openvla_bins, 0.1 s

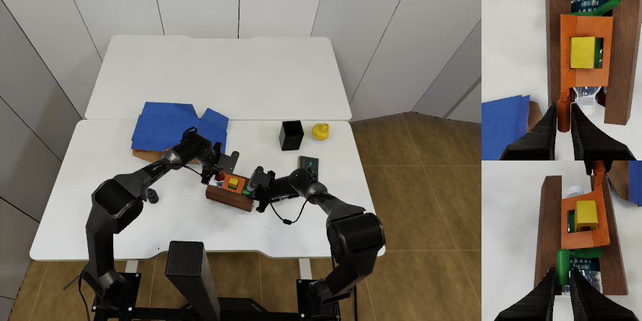R 36 113 984, -63 24 74, 32 -79 52, 12. L -76 34 1007, 20 35 91, -31 91 -28, 12. Camera 997, 3 -54 -84

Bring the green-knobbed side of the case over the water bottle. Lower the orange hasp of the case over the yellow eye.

128 128 128 128 128 128 0 128 129 131 128 128 128 0
